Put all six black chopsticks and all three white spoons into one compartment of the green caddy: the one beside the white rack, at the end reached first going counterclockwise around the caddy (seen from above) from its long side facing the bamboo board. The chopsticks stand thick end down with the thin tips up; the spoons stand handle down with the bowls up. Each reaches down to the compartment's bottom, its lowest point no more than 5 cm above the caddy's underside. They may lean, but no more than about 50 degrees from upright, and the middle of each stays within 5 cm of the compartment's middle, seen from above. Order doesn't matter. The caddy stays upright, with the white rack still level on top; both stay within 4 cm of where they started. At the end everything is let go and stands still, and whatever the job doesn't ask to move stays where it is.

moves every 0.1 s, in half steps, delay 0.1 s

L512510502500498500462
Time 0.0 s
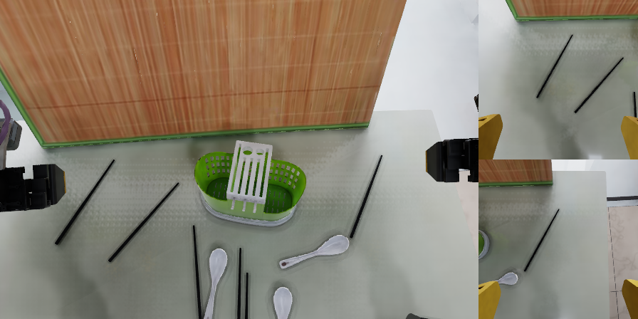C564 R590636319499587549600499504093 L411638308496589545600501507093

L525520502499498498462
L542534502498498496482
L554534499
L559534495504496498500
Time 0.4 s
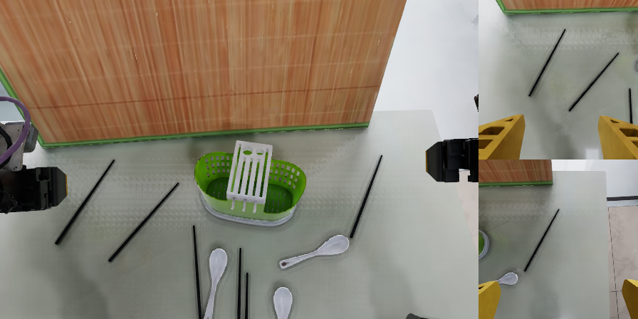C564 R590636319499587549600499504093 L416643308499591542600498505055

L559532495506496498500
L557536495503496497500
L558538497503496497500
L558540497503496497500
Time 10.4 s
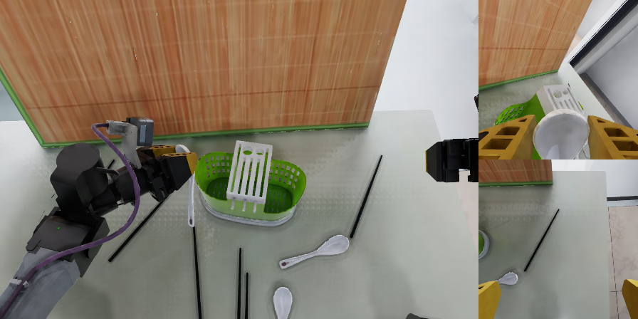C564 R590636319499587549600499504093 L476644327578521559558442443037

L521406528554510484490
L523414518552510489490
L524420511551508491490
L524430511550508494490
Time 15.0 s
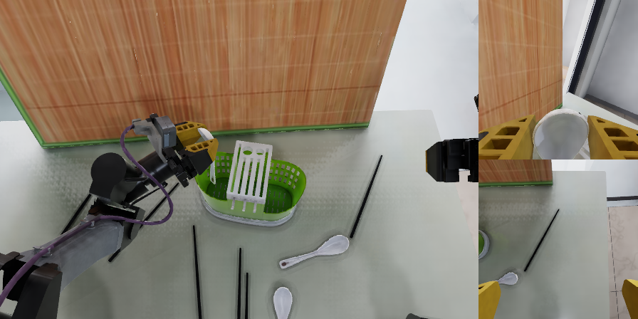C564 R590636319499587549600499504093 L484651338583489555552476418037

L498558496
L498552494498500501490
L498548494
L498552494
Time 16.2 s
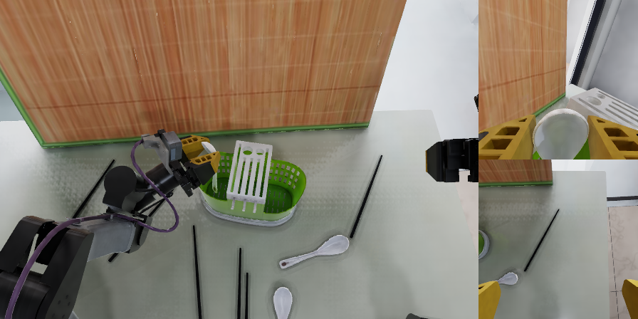C564 R590636319499587549600499504093 L485663338583490555552475418037

L497532493492500501490
L497534493492500501490
L497534493492500501490
L498530494492500501490
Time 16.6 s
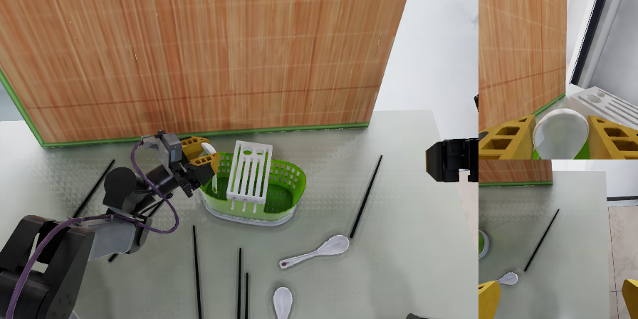C564 R590636319499587549600499504093 L485665338583490555552475418037

L498516496
hold
hold
hold
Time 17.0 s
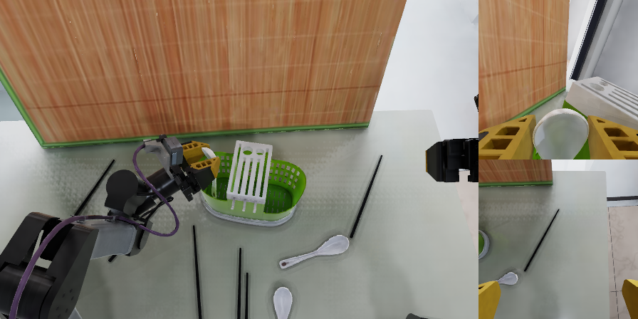C564 R590636319499587549600499504093 L484668337583492555552473419037

L502500499500500500514
L502500499500500500512
L500500500500500500511
hold
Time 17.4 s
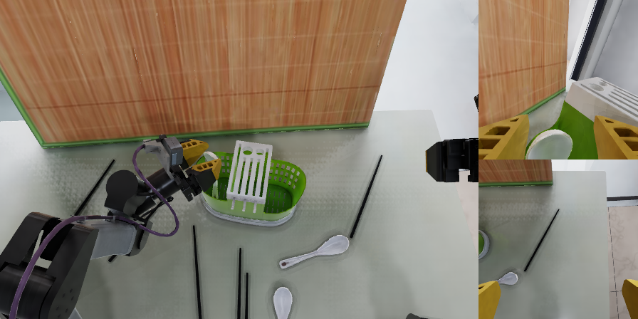C564 R590636319499587549600499504093 L484668337583492555552474419048

hold
hold
L491498489498502501500
L481496480497504499500
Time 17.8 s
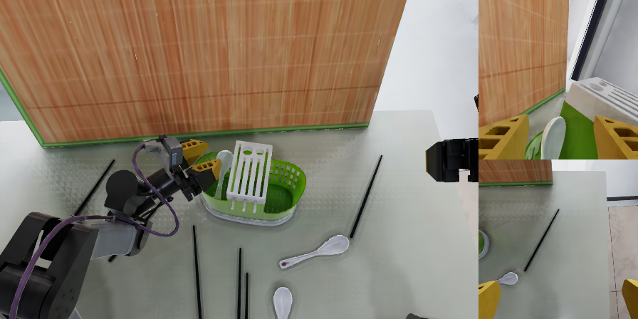C564 R590636319499587549600499504093 L484668337583492555552473419048

L471494473485510500500
L462482473474514500500
L489446489472516497500
L521424504470520495500
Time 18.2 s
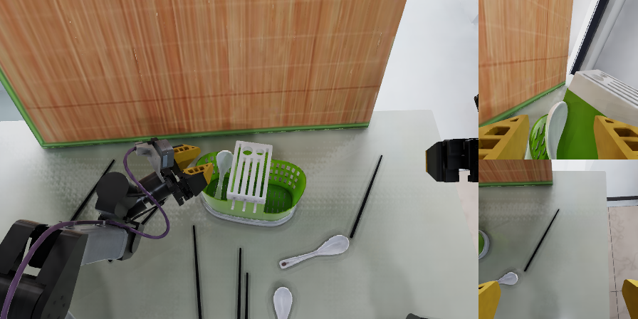C564 R590636319499587549600499504093 L479668335583496555551468420048

L555414516472520497500
L573402519477520497500
L580416505476518499500
L576432500473514503500
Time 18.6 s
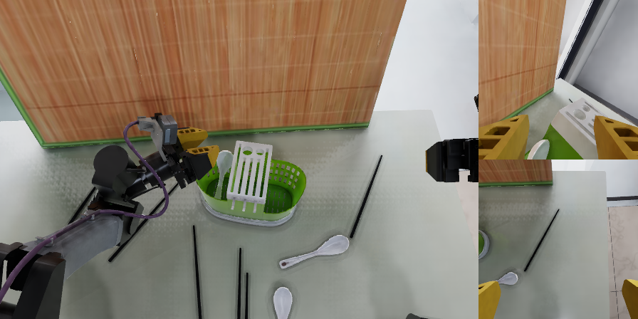C564 R590636319499587549600499504093 L486655338587498549544460419048

L570444496471508504500
L568444495472502505500
L569444488473498507500
L569442484473496509500
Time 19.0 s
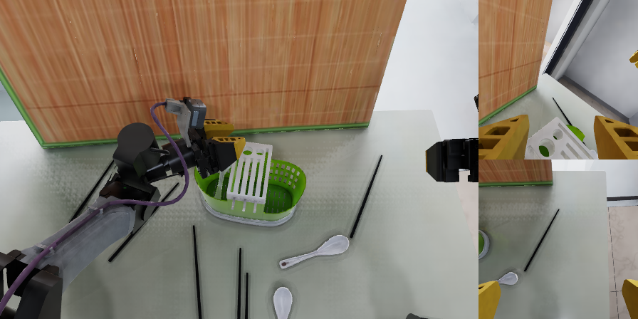C564 R590636319499587549600499504093 L499649338591505542539452422048

L566446476474494511500
L564450473474492511500
L561460463473490514500
L559462460474490515500
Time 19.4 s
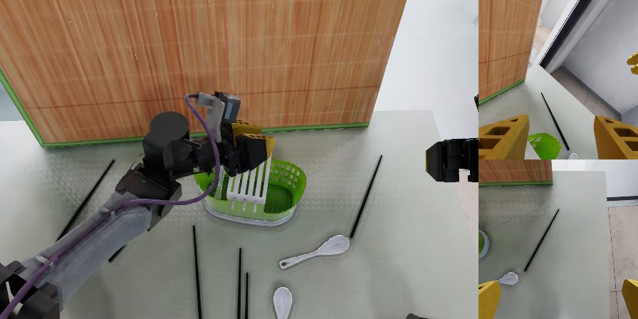C564 R590636319499587549600499504093 L512645334590515540542444428048

L551468452475488517500
L548470449476488519500
L543480443474486522500
L540484440475486524500
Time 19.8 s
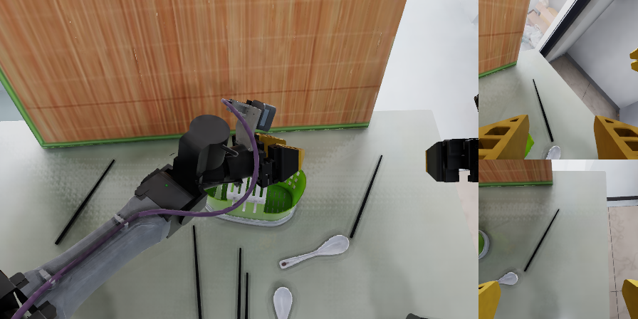C564 R590636319499587549600499504093 L524644326587529539548440436048

L532492437475486524500
L526502434476486525500
L520514435477484527500
L516520435478484529500
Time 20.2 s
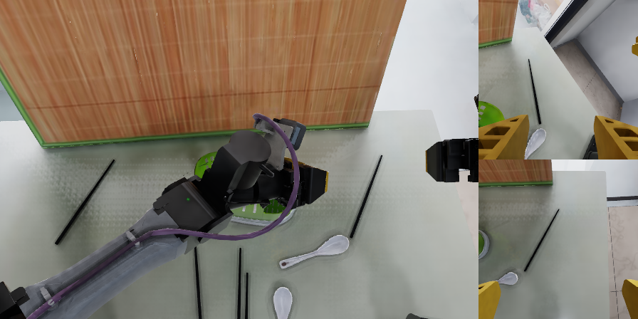C564 R590636319499587549600499504093 L532646315582543538557439445048

L512528436478484531500
L506534439477484532500
L503546440477484534500
L498552438475486534500
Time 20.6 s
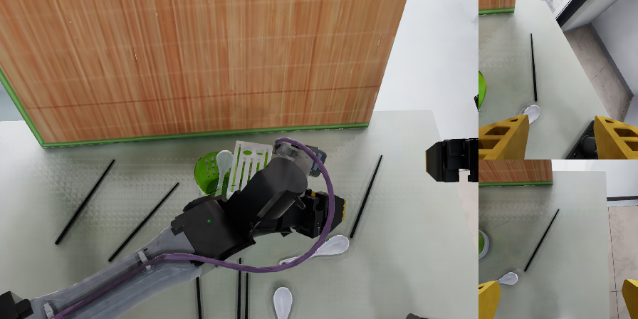C564 R590636319499587549600499504093 L536650304574557536567442453048

L493556438478486535500
L489554439478486535500
L484554442480486535500
L480556443480486535500
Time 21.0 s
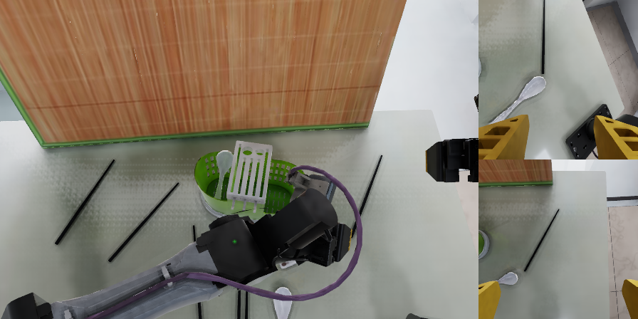C564 R590636319499587549600499504093 L537660293563572531577449462048

L474558444481486536500
L472558445481486536500
L468560446482486538500
L464560450480486539500
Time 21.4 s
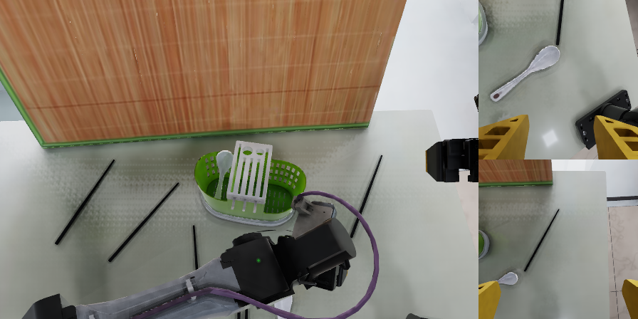C564 R590636319499587549600499504093 L536670284549583525586459470048

L461562454480486539500
L457562455480486539500
L452562459480486539500
L449560463480486539500
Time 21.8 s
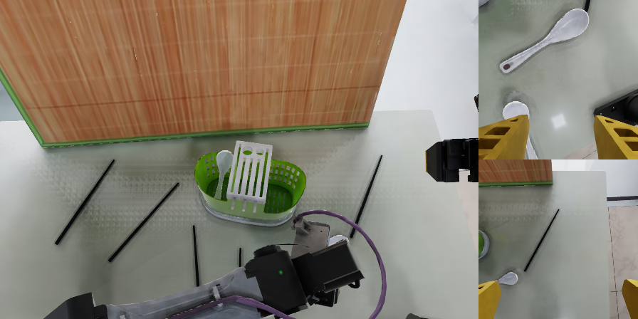C564 R590636319499587549600499504093 L532681277534592518593471478048

L458538472485488530500
L458534477484488529500
L458530477481488528500
L456532478482488529500
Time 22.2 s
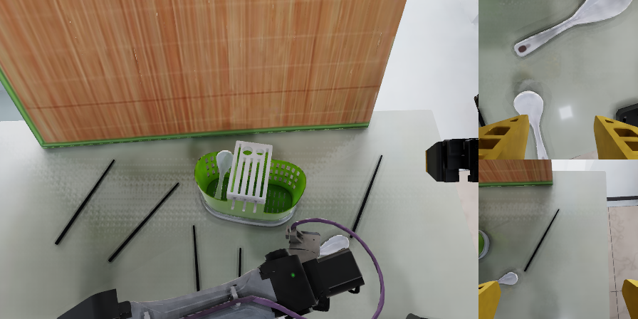C564 R590636319499587549600499504093 L528689274522597514597480485048

L463524479482490525500
L464518483483490522500
L466510486484488520500
L466508486484488518500
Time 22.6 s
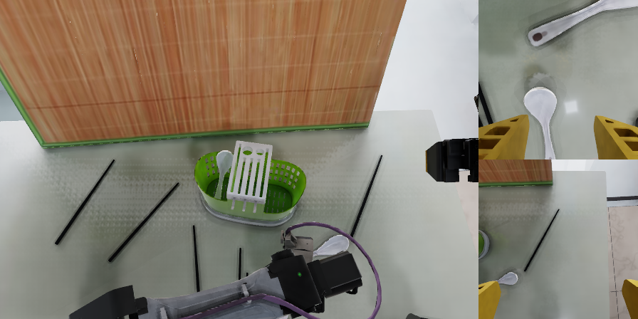C564 R590636319499587549600499504093 L525694272513599510599488490048

L465508489484488518500
L466508491484488518500
L464510491484488520500
L464512491484490520500
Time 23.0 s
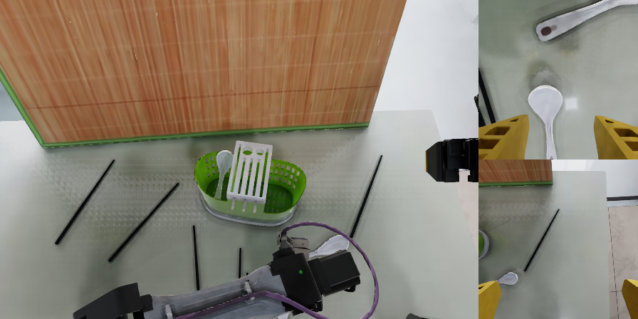C564 R590636319499587549600499504093 L524696272510599507599490494048

L466506493486492519500
L470500491487494516500
L473496492488494514500
L475494491490496513500
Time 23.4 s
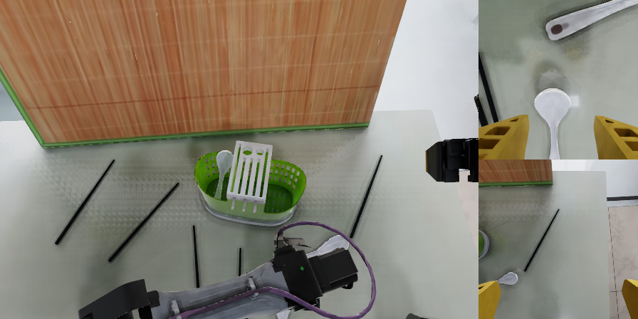C564 R590636319499587549600499504093 L522699272507600504600493497048

L475492493490496513500
L477494492490496513500
L477494492492496512500
L476498490494498511500
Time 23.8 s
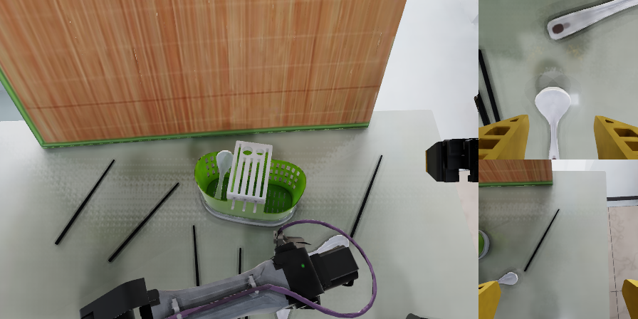C564 R590636319499587549600499504093 L522698272506600503600494498048

L479500492495498509500
L487500495496500506500
L492500497
hold
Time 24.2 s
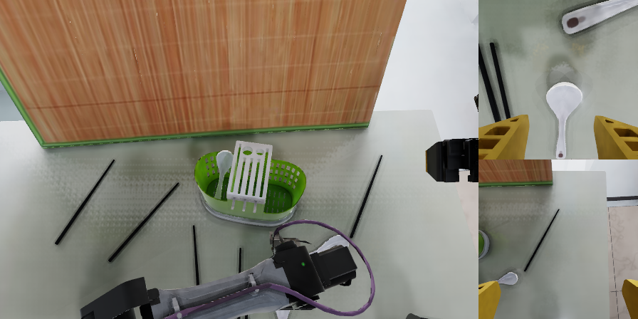C564 R590636319499587549600499504093 L519698271501600500600499499048

hold
hold
hold
L512518502501504497507
L519534503502506495507
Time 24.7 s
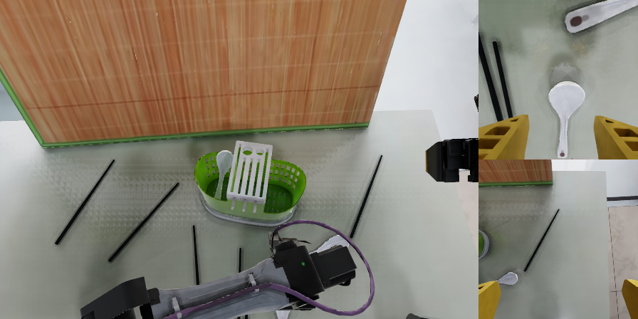C564 R590636319499587549600499504093 L519698271501600500600499499050

L519536503502506495500
L516540502502506495500
L508542499501506497500
L503544497
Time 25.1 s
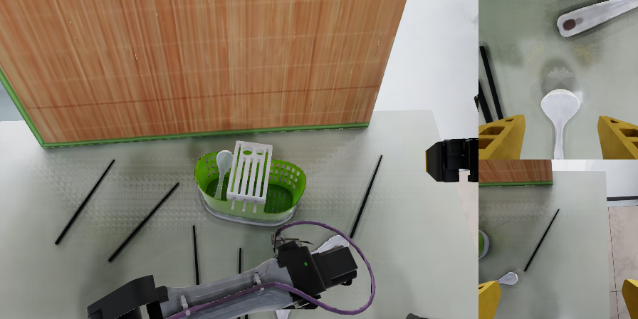C564 R590636319499587549600499504093 L521701272502600500600498499055

L500544496
L500536496
L503532497502506499500
L503532497502506499500
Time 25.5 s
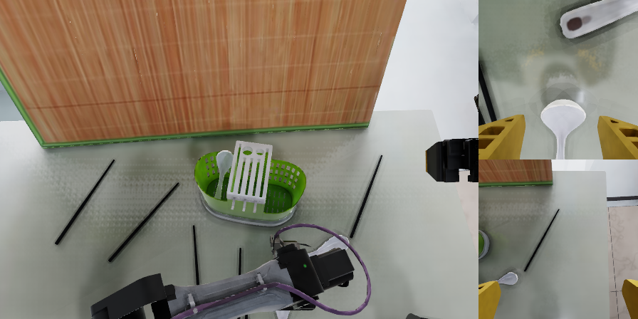C564 R590636319499587549600499504093 L520705271501600500600499499055

L500534496
L499536494
L500530496
L502524495
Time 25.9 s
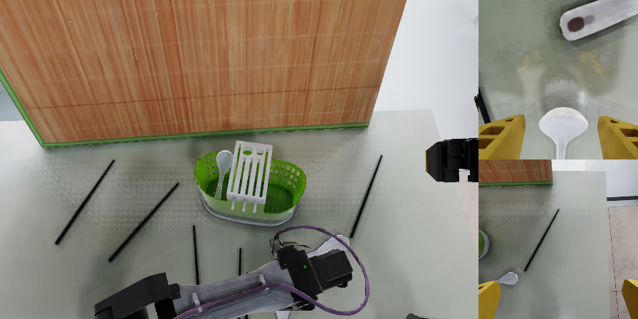C564 R590636319499587549600499504093 L520707271500600500600500499055

L502518495
L500516496
L499516494
L499516494
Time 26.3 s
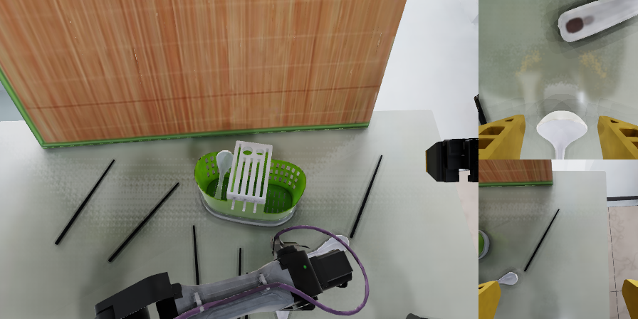C564 R590636319499587549600499504093 L520708271501600500600499499055

L500514496
L502508499
L502504499
hold
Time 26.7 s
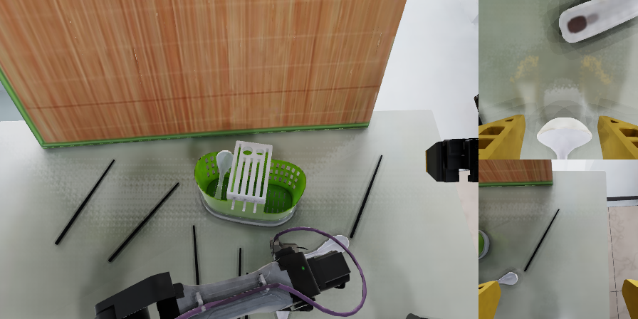C564 R590636319499587549600499504093 L520710271501600500600499498055

hold
hold
hold
L499500498500500500460
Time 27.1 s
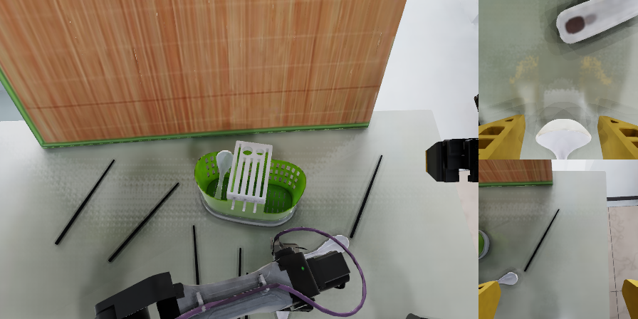C564 R590636319499587549600499504093 L520710271502600500600498497055

L499500498500500500460
L499500498500500500463
L499500498500500500463
L499500498500500500463
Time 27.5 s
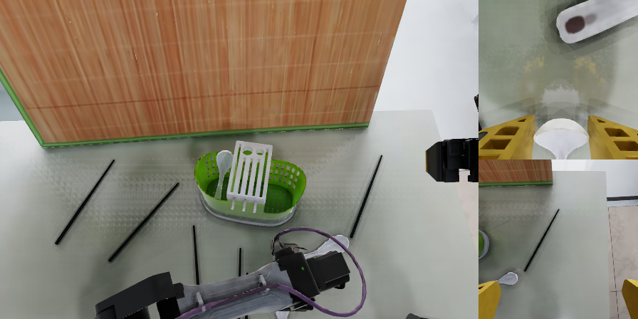C564 R590636319499587549600499504093 L520710271502600500600498497038

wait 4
L503474497497506499490
L505448496497512499490
L524422496499522487490
L546396500500532474490
L559382505501536462490
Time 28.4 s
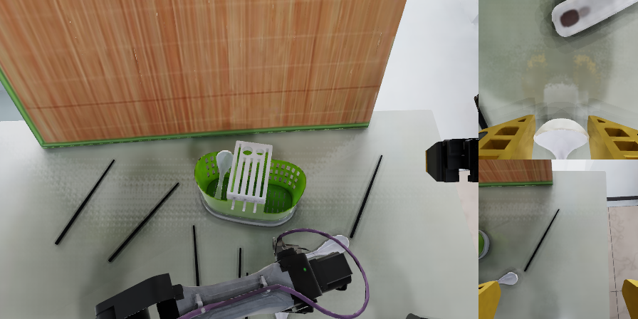C564 R590636319499587549600499504093 L521708271501600500600499491038

L560370507504538457490
L557360511506538452490
L555358516509538449490
L549352523510536448490
